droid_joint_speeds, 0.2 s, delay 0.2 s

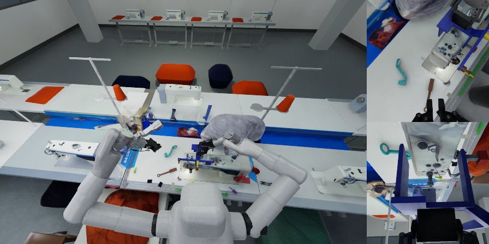R joints 122 46 -111 -98 -98 -33 -46, 418 -31 358, 7 70 -71, -99 11 1, 56. L joints -165 63 129 -98 -66 68 -71, 373 219 487, 33 -49 -81, -83 -55 0, 9. Camera -42 72 1210, 64 0 -77, -1 -100 -1

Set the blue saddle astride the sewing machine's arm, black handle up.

[-0.03, 0.00, -0.01, -0.01, -0.01, 0.02, 0.02, 0.39, 0.00, 0.00, 0.00, 0.00, 0.00, 0.00, 0.00, 0.88]
